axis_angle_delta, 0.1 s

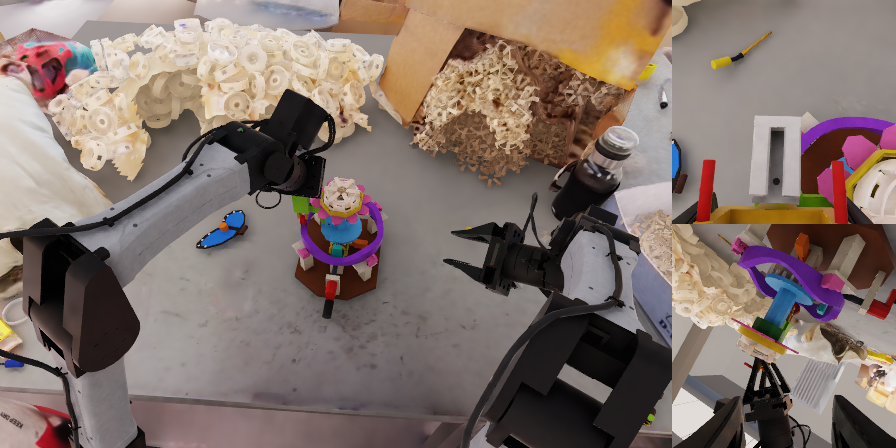R 354 -244 193, 44 80 -41, -85 22 -48, 45. L 462 34 210, 62 -2 -78, -4 -100 -1, 57. Camera -48 -95 761, 60 7 -80, 12 -99 0

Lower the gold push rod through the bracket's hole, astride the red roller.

right position: 0.0 0.0 0.0; rotation: -0.30 -0.82 0.49 0.1; gripper: 4.5
left position: 0.0 -0.5 0.6; rotation: -0.65 -0.27 -0.71 2.1; gripper: 5.5
